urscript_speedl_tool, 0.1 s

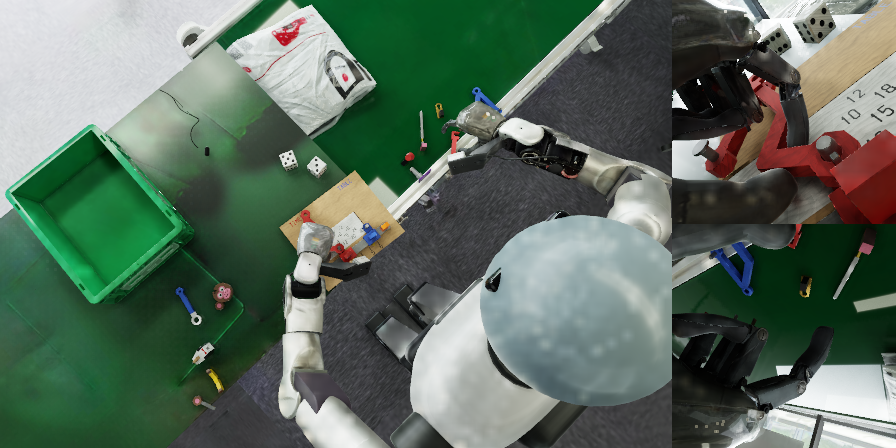R 304 1107 423, -25 97 2, -66 -18 73, 55, tips 96 90 104, 39 161 136, 15 103 70, -4 109 76, -20 105 68. L -26 1203 154, -1 100 1, -17 1 -99, 13, tips 91 -112 94, 40 -132 129, 15 -101 70, -3 -112 70, -17 -107 70. Camera 1236, -1 98 18, 100 1 0

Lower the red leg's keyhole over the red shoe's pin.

speedl(in_tool([0.000, 0.000, 0.000, 0.00, 0.00, 0.00]), a=5) # right
rq_move(89) # right
set_thumb([0.000, 0.000, 0.000]) # right
set_index([0.000, 0.000, 0.000]) # right
set_middle([0.000, 0.000, 0.000]) # right
set_ring([0.000, 0.000, 0.000]) # right
set_little([0.000, 0.000, 0.000]) # right
speedl(in_tool([0.007, 0.014, 0.001, -0.02, 0.00, -0.50]), a=5) # left
rq_move(255) # left
set_thumb([0.000, 0.000, 0.000]) # left
set_index([0.000, 0.000, 0.000]) # left
set_middle([0.000, 0.000, 0.000]) # left
set_ring([0.000, 0.000, 0.000]) # left
set_little([0.000, 0.000, 0.000]) # left
